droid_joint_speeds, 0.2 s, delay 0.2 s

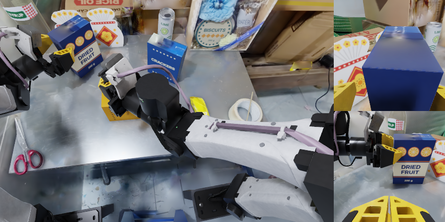R joints 42 88 33 44 -1 -1, 321 70 177, 71 68 -18, 69 -72 0, 0. L joints 13 120 54 59 53 6, 496 209 130, 76 -65 -8, -65 -76 -1, 70. Camera 59 -8 551, 40 -15 -91, -16 -98 9

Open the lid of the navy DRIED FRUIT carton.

[0.00, 0.00, 0.00, 0.00, 0.00, 0.00, 1.00, 0.00, 0.00, 0.00, 0.01, -0.02, 0.02, 0.59]
